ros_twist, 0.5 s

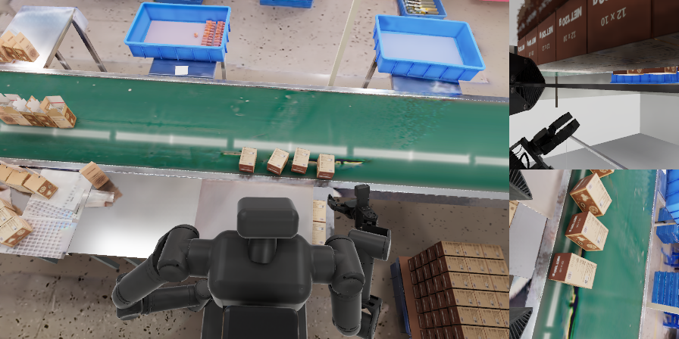R 378 -328 209, 79 22 -58, 27 -96 0, 108. L 157 -33 101, 65 -76 1, -1 1 100, 2. Camera -185 15 1343, 49 2 -87, 7 -100 1

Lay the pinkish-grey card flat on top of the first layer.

right_twist: {linear: {x: 0.000, y: 0.000, z: 0.000}, angular: {x: 0.00, y: 0.00, z: 0.00}}
right_gripper: {position: 0.108}
left_twist: {linear: {x: 0.013, y: -0.101, z: -0.004}, angular: {x: 0.00, y: 0.00, z: -0.03}}
left_gripper: {position: 0.000}
